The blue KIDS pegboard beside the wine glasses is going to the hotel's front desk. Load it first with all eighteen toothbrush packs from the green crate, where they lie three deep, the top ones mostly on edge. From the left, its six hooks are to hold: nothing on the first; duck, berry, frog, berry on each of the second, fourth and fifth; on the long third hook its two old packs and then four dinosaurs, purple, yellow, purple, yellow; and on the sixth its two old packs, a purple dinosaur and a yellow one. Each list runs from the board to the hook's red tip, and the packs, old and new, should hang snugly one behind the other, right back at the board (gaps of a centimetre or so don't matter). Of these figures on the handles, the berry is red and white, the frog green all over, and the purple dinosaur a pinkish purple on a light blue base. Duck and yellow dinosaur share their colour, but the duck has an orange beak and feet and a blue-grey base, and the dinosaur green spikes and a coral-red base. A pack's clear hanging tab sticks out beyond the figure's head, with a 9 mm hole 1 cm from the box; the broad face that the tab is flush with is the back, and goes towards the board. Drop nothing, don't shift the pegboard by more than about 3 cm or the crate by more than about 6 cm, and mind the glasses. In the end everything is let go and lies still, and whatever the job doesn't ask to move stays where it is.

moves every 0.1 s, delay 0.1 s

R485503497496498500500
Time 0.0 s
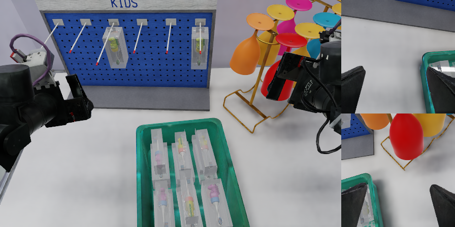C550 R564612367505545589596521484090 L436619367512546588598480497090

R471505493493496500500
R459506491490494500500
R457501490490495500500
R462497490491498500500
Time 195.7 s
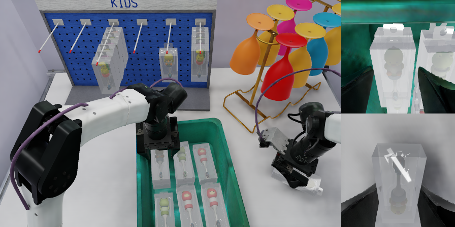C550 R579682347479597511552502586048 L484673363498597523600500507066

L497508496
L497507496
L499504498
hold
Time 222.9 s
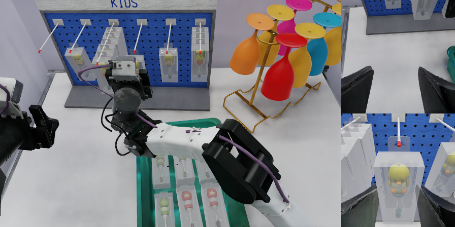C550 R470625405509481598600499491048 L420618357514526596599499486067

hold
R500501504
R499502509500499500490
R499503514
R500504516
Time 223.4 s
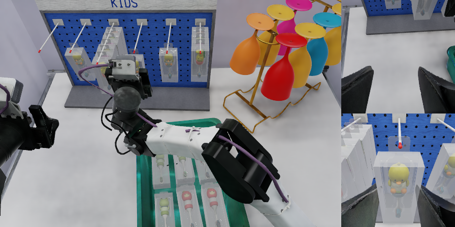C550 R470625407508481598600500491048 L420618357514526596599499486067

R500503515
R500502511
R499500509
R500499507
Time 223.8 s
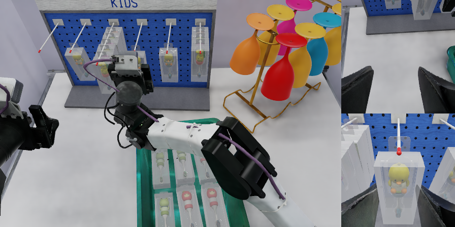C550 R471626411508481598600500491048 L420618357514526596599499486067

R500498508
R501499508
R501500506
R500501503
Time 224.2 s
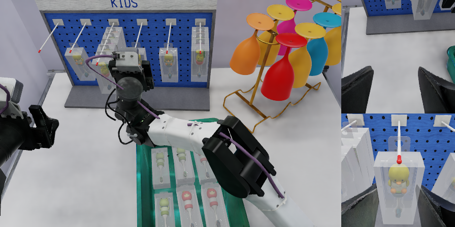C550 R471625414508481598600500492049 L420618357514526596599499486067

hold
hold
hold
hold
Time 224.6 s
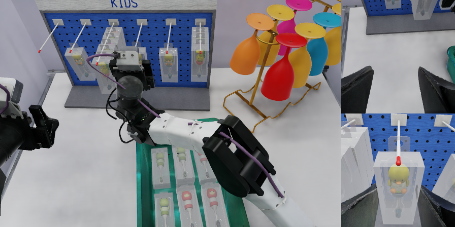C550 R471625414508481598600499492049 L420618357514526596599499486067

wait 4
R500500499500501501515
R500500499500501501515
R500500499500501501514
R500502498
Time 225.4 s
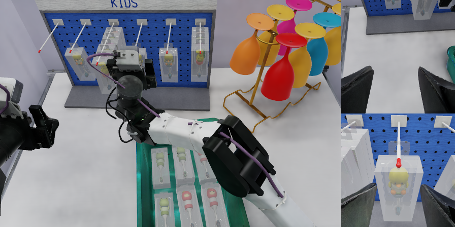C550 R471624415508481598600500492063 L420618357514526596599499486067

R500503498
R501503499
R502503500
R501502487
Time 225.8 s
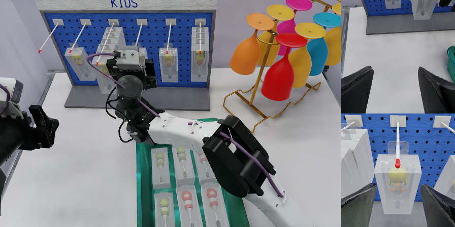C550 R471625415509481598600500491063 L420618357514526596599499486067

R499502474
R499502463
R498494455
R505478454501498503500
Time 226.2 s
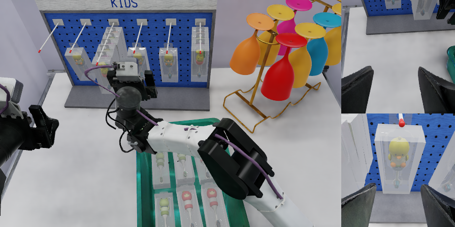C550 R469636408508486599599495491063 L420618357514526596599499486067

R513468458500498506500
R527472465494496507500
R534482470488494507500
R539497473483492505500
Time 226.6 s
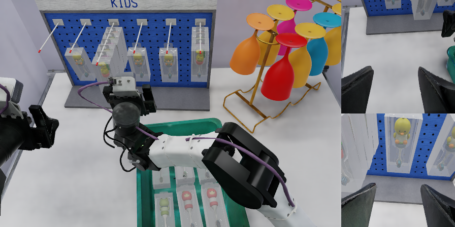C550 R472633395504490599600496496063 L420618357514526596599499486067

R538508473479491503500
R529513481482492501500
R529519478481492499500
R530523474480492498500
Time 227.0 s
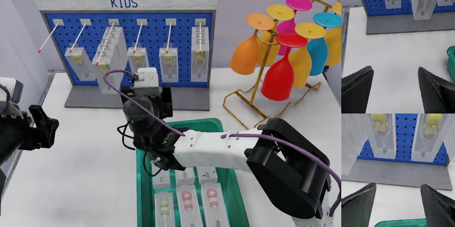C550 R481634387496508600600500504063 L420618357514526596599499486067

R530524472481492497500
R532517468481493498500
R533513466481494499500
R533515464481495498500
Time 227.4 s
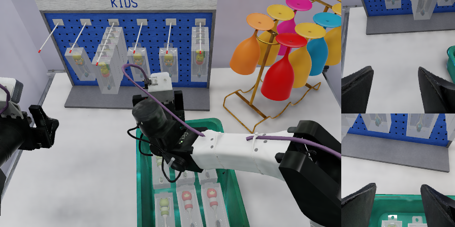C550 R488639378489526596599501511063 L420618357514526596599499486067

R535516461480496497500
R535518459479496496500
R535520458479496495500
R536521455478497494500
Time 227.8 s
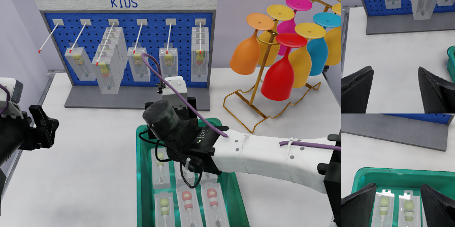C550 R495641370486540591599502514063 L420618357514526596599499486067

R536521452478498493500
R534520454479498493500
R535521453478499493500
R535521450476499493500
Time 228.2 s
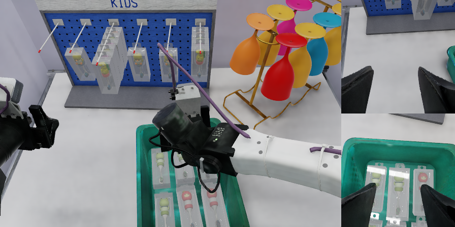C550 R502644359487556582599502515063 L420618357514526596599499486067

R530519455479499493500
R531517454477499493500
R531515453475500493500
R532512452473501493500
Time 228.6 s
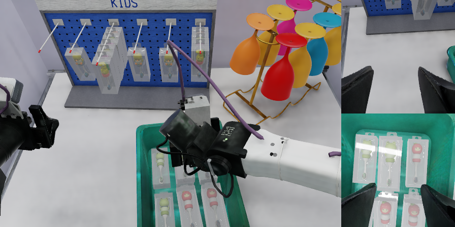C550 R509650348490572568599500515063 L420618357514526596599499486067

R530508453472502494500
R529504457471503495500
R528504459471504495500
R528507464471505495500
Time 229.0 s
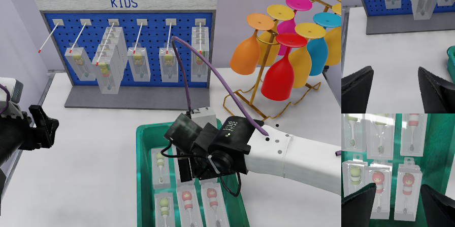C550 R514652337493587548599500514063 L420618357514526596599499486067

R526511467472505494500
R522520472477503495500
R517523478482502495500
R513521483488501497500
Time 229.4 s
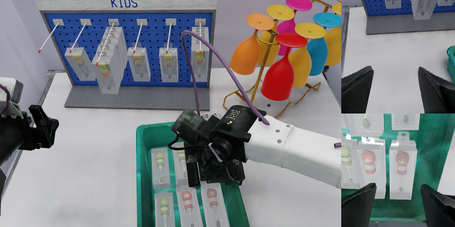C550 R517655331496595530599501510063 L420618357514526596599499486067

R513523486491501496500
R512522490494501497500
R509520494496501498500
R507517496497501498500
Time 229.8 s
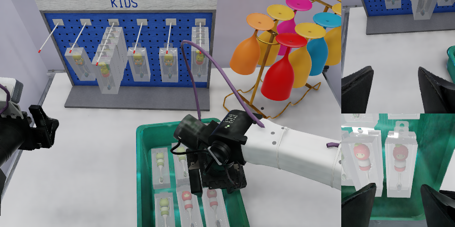C550 R519660328497597524599500510063 L420618357514526596599499486067

R507516497498501498500
R507516497498501498500
R508517496498501498500
R508514496498501498500
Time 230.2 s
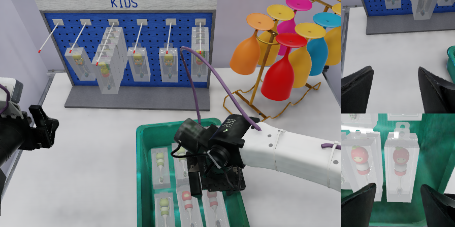C550 R519663328497597524599500510063 L420618357514526596599499486067

R508511497498501498500
R508508496498501498500
R508507496498501498500
R509507496497501498500
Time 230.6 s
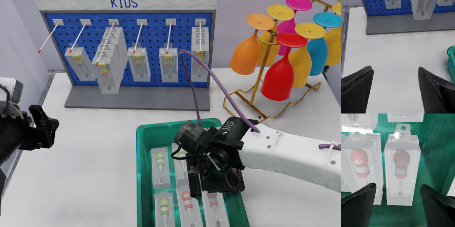C550 R518663328497597525600501510063 L420618357514526596599499486067

R509507495497501497500
R509506496498501498500
R506504497
R504502498
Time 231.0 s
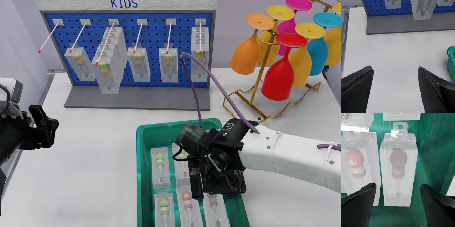C550 R520665327499597522600499509063 L420618357514526596599499486067

hold
R500497500
R499497500
R499497500
R500497500
R500497500
R500497500
R500498500
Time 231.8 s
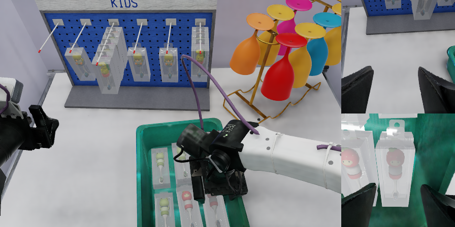C550 R521665327499597523600499509063 L420618357514526596599499486067

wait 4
R498501500
R497501501
R496504501
R496506502
R496512502
R496517502
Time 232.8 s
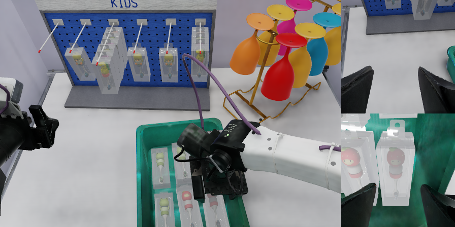C550 R521665327498597523600500509063 L420618357514526596599499486067

R497521501
R498522500
R497520501
R496518501
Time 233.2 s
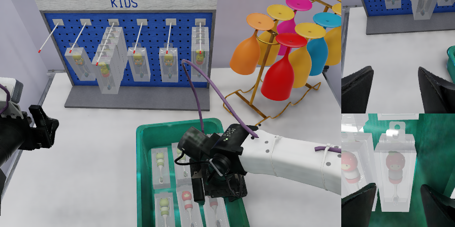C550 R521669327498597523600500509063 L420618357514526596599499486067

R497517501
R498517500
R498516500
R498513500
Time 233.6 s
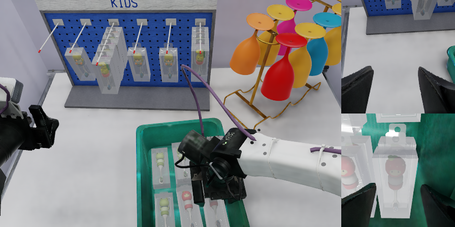C550 R521672327498597523600500509063 L420618357514526596599499486067

R497511501
R498509500
R498509500
R499509499
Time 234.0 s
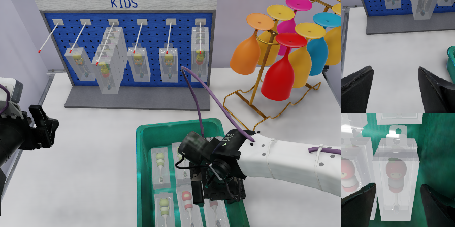C550 R520672327497597524600501509063 L420618357514526596599499486067

R499509499
R500508499
R500505499
R499501500
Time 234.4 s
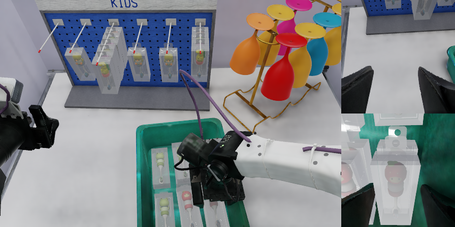C550 R521675327499597522600499508063 L420618357514526596599499486067

hold
hold
R500499500500501499472
R500499500499500499472
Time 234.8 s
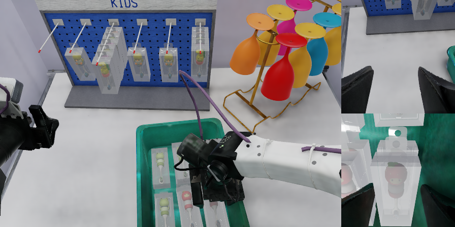C550 R520675327499597523600499508056 L420618357514526596599499486067

R500499500500500499479
R500499500500500499488
R500499500500500499488
R500499501500500500488
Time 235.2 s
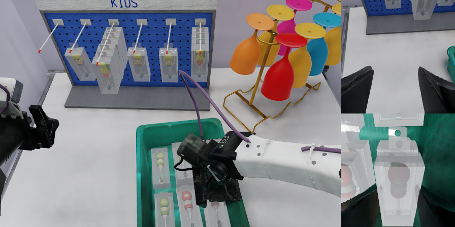C550 R520675327499597522600499508047 L420618357514526596599499486067

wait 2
R503489498499500498490
R505479496498500497490
R505467496
R504458496
R501452500502499502490
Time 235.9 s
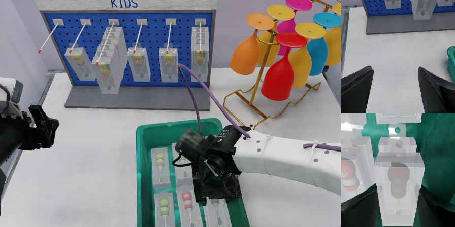C550 R520667328501598521600497508047 L420618357514526596599499486067

R498446504505497505490
R493447514510496509490
R490449522513494512490
R486456532517493514490
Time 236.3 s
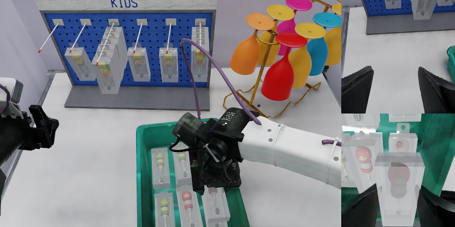C550 R517655330495596526599503510047 L420618357514526596599499486067

R483459539521492514490
R479461546524492515490
R475460550527493515490
R477464544524494514490
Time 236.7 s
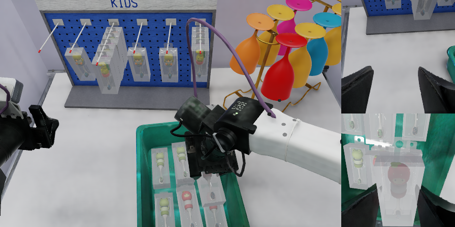C550 R513649339484591538598509517047 L420618357514526596599499486067

R476463546526496513490
R474462548528497513490
R477463544526498512490
R474463546528498511490
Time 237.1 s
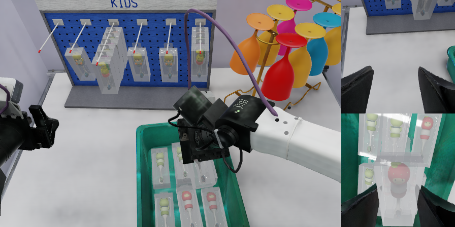C550 R508645348477582552596513523047 L420618357514526596599499486067

R472464548529499510490
R475468542526500509490
R473470544527501508490
R471470545529501507490
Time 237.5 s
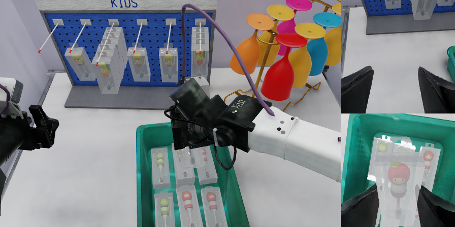C550 R503640358473570566596512526047 L420618357514526596599499486067

R475473537525501507490
R473472537527502506490
R473471538529503506490
R470471541533505505490
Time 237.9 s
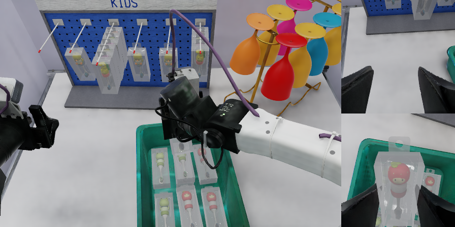C550 R496637368472555579596508528047 L420618357514526596599499486067

R469472542534506505490
R471472540535509505490
R473469538535510505490
R475466535535512506490
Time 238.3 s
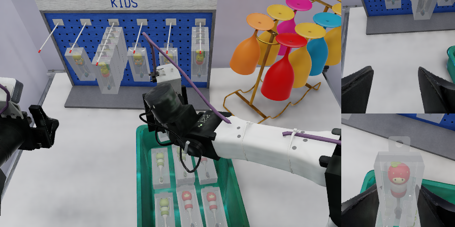C550 R486637378476534591597499526048 L420618357514526596599499486067

R477463532535514506490
R478459529534516508490
R478453527534517510490
R478447524533518512490
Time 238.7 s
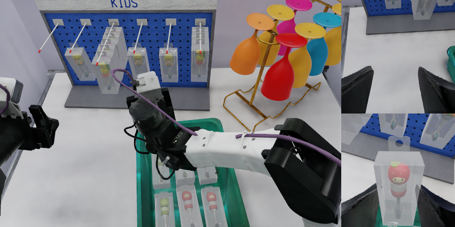C550 R478639387486511598598489515048 L420618357514526596599499486067

R481445522532519513490
R491451513524515512490
R497457512520513512490
R502462511516511510490
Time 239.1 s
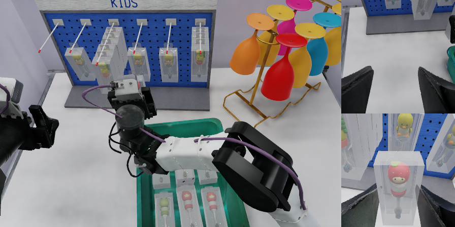C550 R470634394499489599600491500048 L420618357514526596599499486067

R500462513515509511490
R502471513511506508490
R505478511507503505490
R505479510506501504490
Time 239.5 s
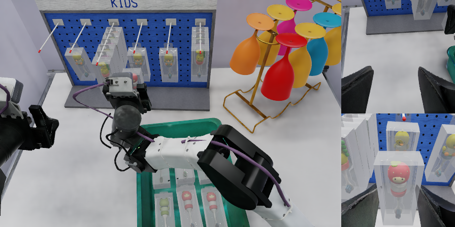C550 R468630397507480598600496492048 L420618357514526596599499486067

R506479512505501504490
R506481514505501504490
R506484515505501503490
R505486514504500502490
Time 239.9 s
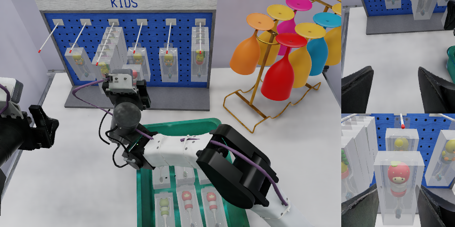C550 R469628400509479597600499490048 L420618357514526596599499486067

R504487511504499502490
R503486508504499502490
R502485506504499502490
R502485505504498502490
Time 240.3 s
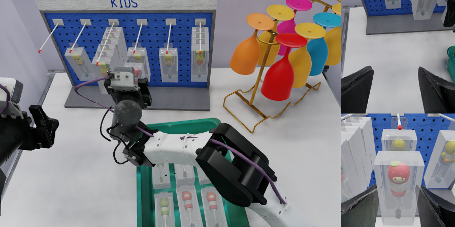C550 R469628401510479597599499489048 L420618357514526596599499486067

R502486504504498501490
R502486504503498501490
R502487504503499501490
R502487503503499501490
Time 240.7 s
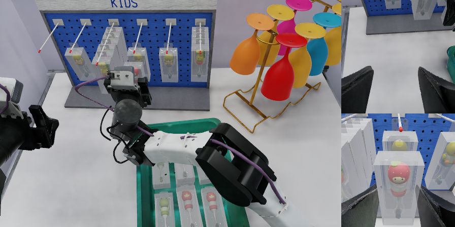C550 R470628402510478597599499490048 L420618357514526596599499486067

R501488501503499502490
R500490499502499502490
R500491498
R501492498
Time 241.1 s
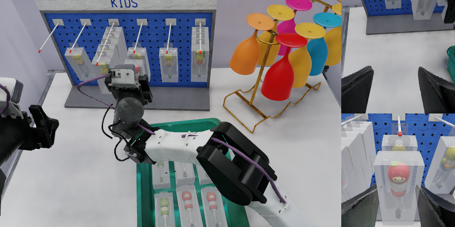C550 R470627403509477597600499491048 L420618357514526596599499486067

R501493498
R501493498
R501494498
R501494498
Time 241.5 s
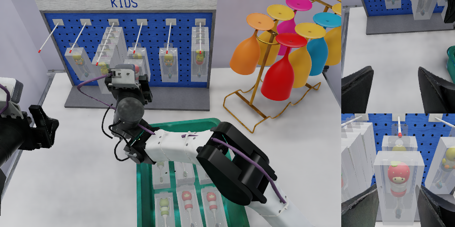C550 R470626403509476597600499491048 L420618357514526596599499486067

R501494498
R501495499
R501495499
R501495499
R501497499
hold
R500502500
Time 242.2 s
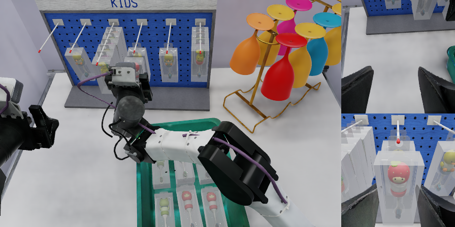C550 R470624402509476597600501491048 L420618357514526596599499486067

R499504500
R499504500
R499504500
R499504500
R499504500
R499504500
R500504500
R499504503
R499504506
R499504505
R499506505
